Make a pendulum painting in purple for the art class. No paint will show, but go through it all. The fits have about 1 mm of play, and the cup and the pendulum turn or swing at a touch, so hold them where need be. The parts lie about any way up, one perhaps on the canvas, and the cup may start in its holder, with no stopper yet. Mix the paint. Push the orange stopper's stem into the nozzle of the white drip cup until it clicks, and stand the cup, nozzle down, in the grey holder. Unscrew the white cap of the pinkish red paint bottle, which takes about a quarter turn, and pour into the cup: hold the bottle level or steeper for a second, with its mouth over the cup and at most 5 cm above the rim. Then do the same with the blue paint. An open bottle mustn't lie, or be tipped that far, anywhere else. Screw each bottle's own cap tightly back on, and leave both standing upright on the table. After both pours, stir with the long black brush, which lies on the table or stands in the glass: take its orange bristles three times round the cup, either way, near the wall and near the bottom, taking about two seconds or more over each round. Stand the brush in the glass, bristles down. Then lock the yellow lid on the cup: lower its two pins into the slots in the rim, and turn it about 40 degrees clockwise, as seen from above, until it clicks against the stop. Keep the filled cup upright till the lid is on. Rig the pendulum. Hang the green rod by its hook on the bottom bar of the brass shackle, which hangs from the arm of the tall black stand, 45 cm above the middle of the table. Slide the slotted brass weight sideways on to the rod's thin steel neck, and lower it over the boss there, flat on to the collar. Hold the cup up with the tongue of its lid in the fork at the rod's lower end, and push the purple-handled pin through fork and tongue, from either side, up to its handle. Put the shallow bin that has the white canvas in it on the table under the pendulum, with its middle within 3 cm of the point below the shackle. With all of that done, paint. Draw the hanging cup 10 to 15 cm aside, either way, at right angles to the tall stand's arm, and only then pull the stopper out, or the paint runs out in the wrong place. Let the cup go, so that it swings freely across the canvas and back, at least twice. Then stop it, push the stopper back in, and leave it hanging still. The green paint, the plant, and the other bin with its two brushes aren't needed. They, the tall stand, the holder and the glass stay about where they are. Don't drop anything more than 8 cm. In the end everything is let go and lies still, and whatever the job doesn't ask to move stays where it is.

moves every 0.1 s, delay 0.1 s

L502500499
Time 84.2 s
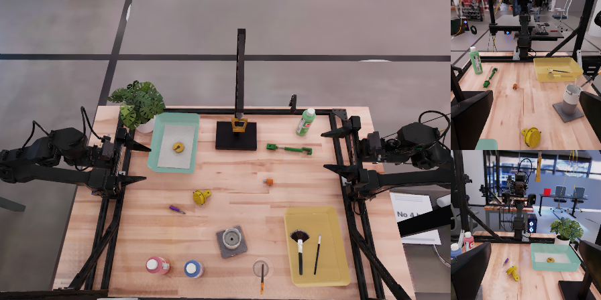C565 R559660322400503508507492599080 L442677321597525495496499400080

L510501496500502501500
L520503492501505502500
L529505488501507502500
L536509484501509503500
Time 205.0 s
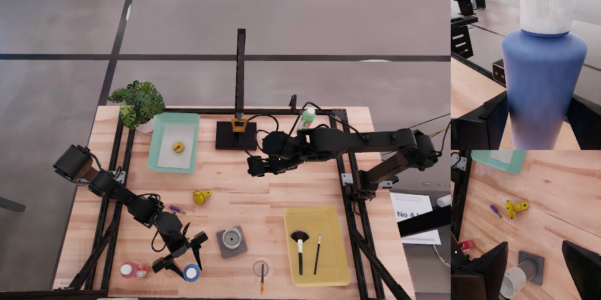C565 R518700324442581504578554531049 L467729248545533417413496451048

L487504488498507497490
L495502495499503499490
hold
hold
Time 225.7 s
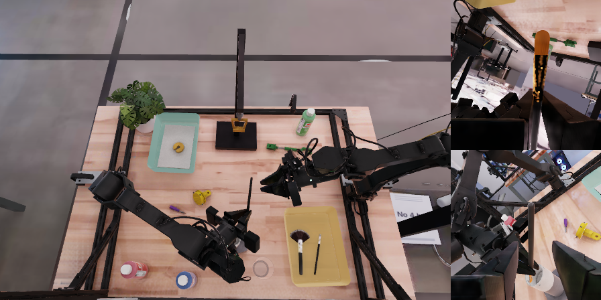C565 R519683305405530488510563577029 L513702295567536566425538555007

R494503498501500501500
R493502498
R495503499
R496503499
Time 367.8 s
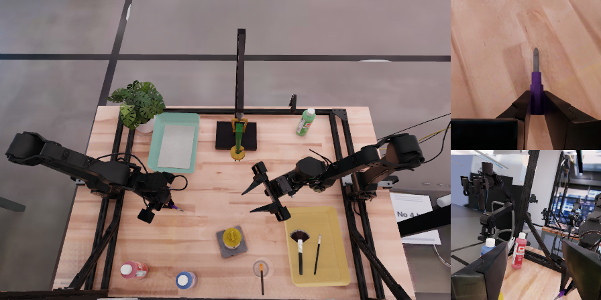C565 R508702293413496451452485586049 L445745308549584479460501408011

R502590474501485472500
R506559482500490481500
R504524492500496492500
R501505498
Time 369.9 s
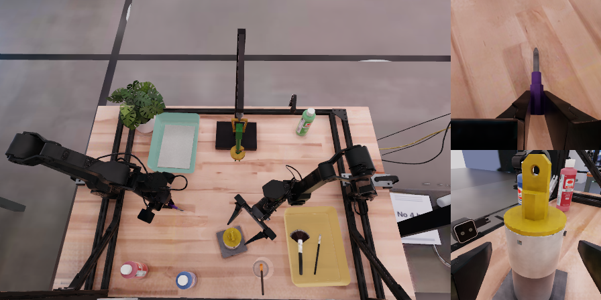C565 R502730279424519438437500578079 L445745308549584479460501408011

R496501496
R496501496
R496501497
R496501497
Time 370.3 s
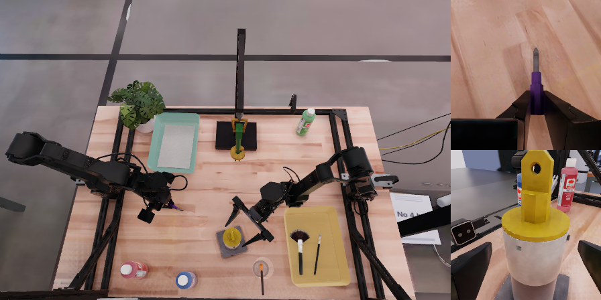C565 R501730278424519438437500578079 L445745308549584479460501408011

R497501497
R497501497
R497501497
R496501497
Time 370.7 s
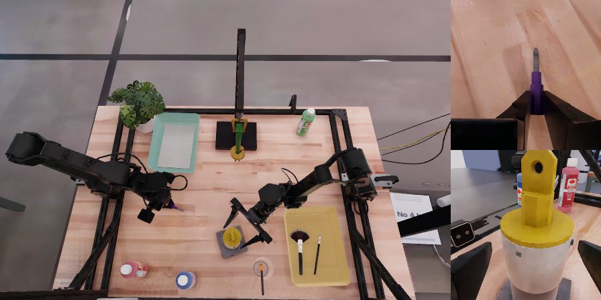C565 R499731277424519438437500578079 L446745308549584479460501408011

R497501497
R496500497
R497501497
R497501497
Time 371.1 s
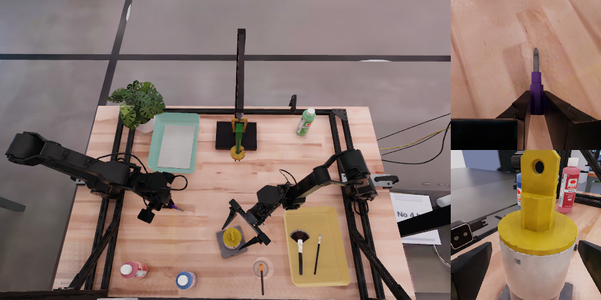C565 R498731276424519438437500578079 L446745308549584479460501408011

R498501498
hold
hold
hold
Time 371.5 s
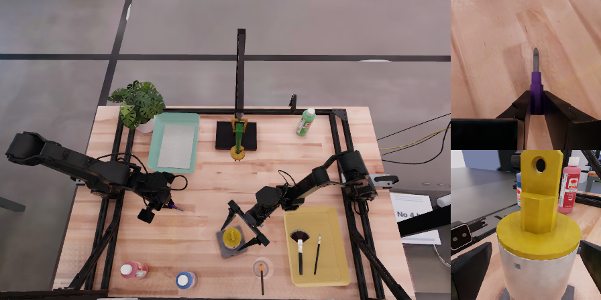C565 R497731275424519438437500578079 L446745308549584479460501408011

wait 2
R500500500500500500466
R500500500500500500466
R500501500500500500477
R500500500500500500488
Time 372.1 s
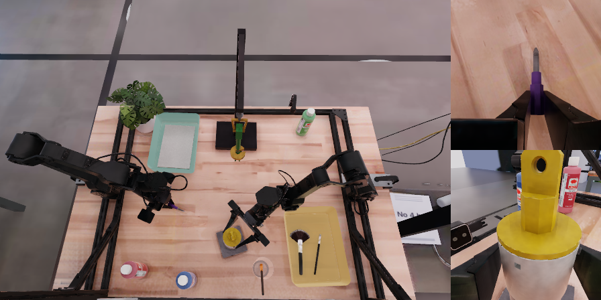C565 R497731275424519438437500578058 L446745308549584479460501408011

R500500500500500500488
R500500500500500501488
R500494500
R501488500
R501485500
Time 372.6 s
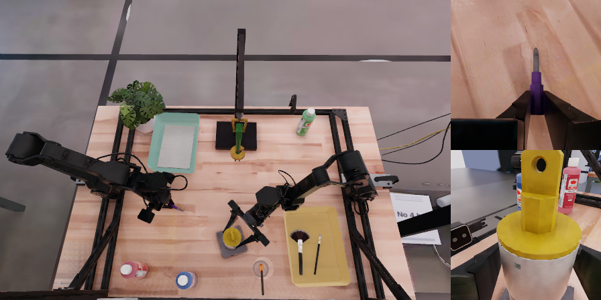C565 R497729275424519438437500578058 L446745308549584479460501408011

R500484500
R500484501
R500483500
R500489500
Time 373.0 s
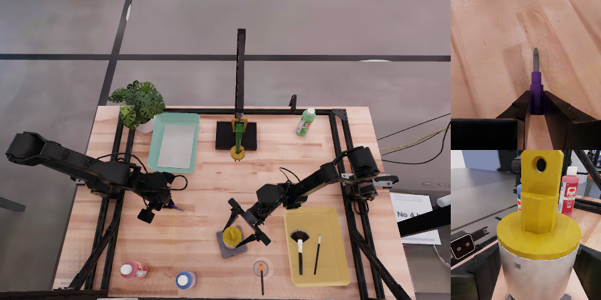C565 R497724275424519438437500578058 L446745308549584479460501408011

R500489500
R500487500
R500484500
R500484500
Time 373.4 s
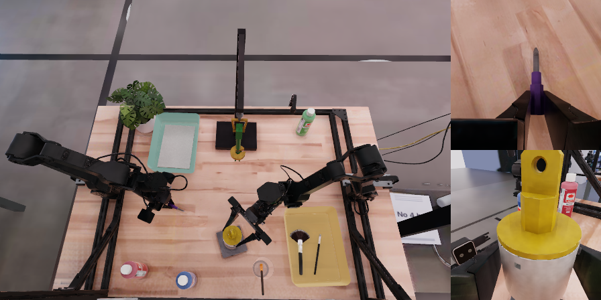C565 R497719275424519438437500578058 L445745308549584479460501408011

R500484500
R500483500
R500489500
R500496500
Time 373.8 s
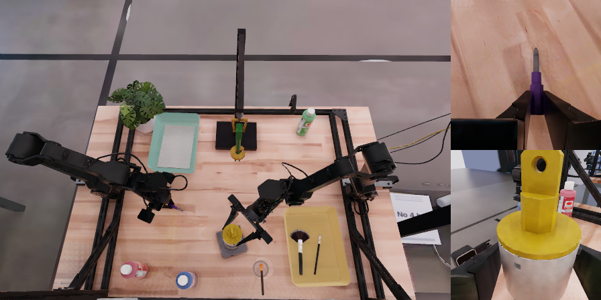C565 R497714275424519438437500578058 L445745308549584479460501408011

hold
hold
hold
R505497507
R518493525500501501490
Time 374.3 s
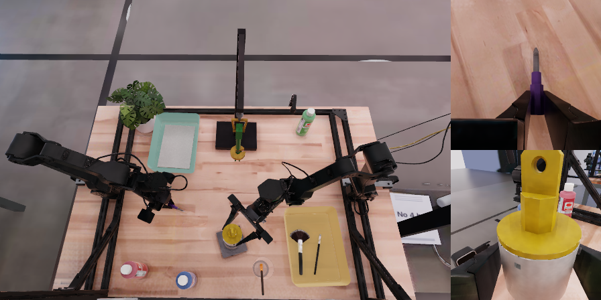C565 R498713276424519438437500578058 L445745308549584479460501408011

R533491542500502501490
R544492547500502502490
R544495541500502502490
R532498525
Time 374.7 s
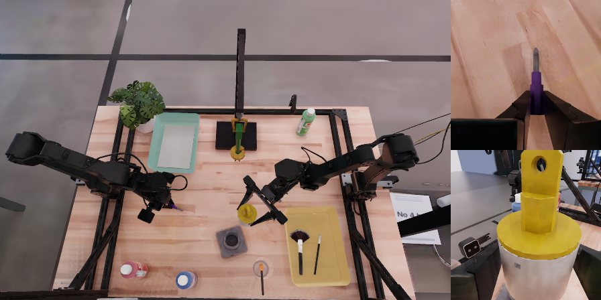C565 R513709293421516441440499580058 L445745308549584479460501408012

R515500510
R504500501
hold
hold
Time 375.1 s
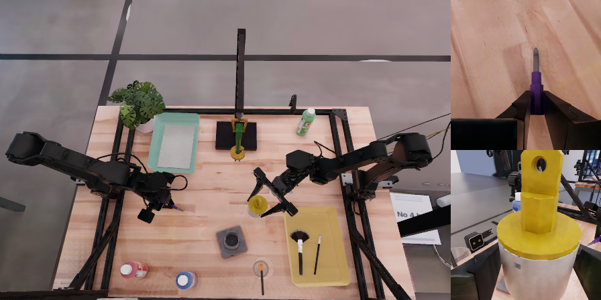C565 R517709295421516441440499580058 L446745308549584479460501408012

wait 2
R494500509500502500490
R479501531500506499490
R466501557500512498490
R463502574499514497490
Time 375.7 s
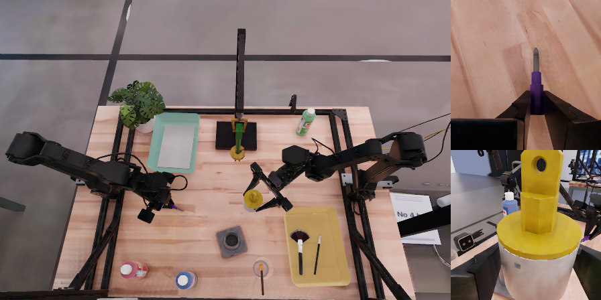C565 R508710311415517450449500586058 L446745308549584479460501408012

R469504574499513497490
R481503553499509498490
R492501522500504500490
R499500503
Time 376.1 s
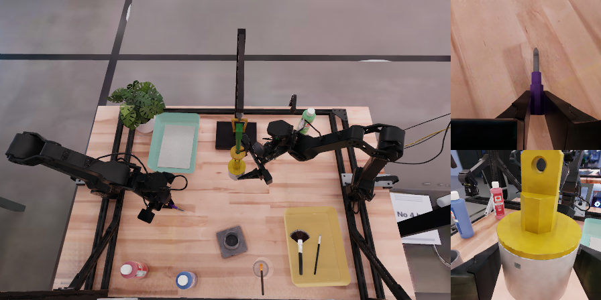C565 R502711329411518459459502591058 L446745308549584479460501408012

hold
hold
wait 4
L502498500
L507492501500499500490
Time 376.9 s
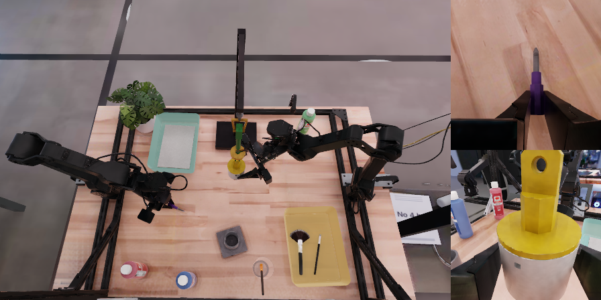C565 R502711328411518459458502591058 L446745308549584479460501408012

L514484503499497499490
L521477505499496499490
L526470506499495499490
L530464508499494499490
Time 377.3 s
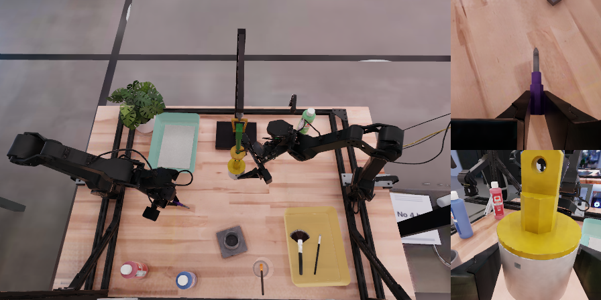C565 R502711328411518459458502591058 L454737309552584481464501407012

L532459511498493498490
L533456514498492498490
L532454517498492498490
L531453518498492498490
